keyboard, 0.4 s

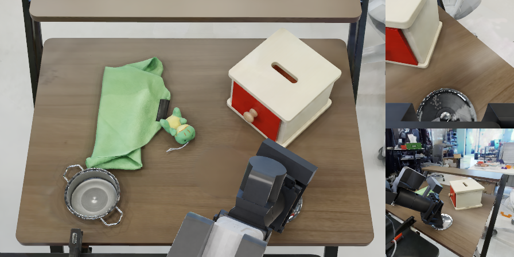R 147 1041 450, 45 62 64, 82 0 -58, 30. Camera 1056, 0 87 50, 100 0 0

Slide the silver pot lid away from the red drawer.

> a18 r27 w20 e3 z7
